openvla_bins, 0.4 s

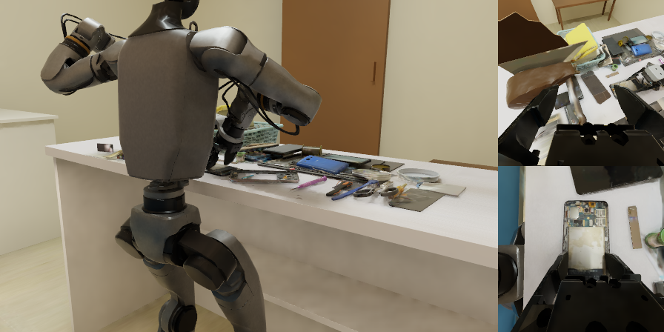R -79 -4 1012, -39 75 54, 67 -17 72, 55. L -277 -247 1125, 71 49 51, 49 17 -85, 82. Camera 234, 0 -98 -22

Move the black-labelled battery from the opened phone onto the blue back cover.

129 119 125 128 128 128 143 128 128 128 128 128 128 255
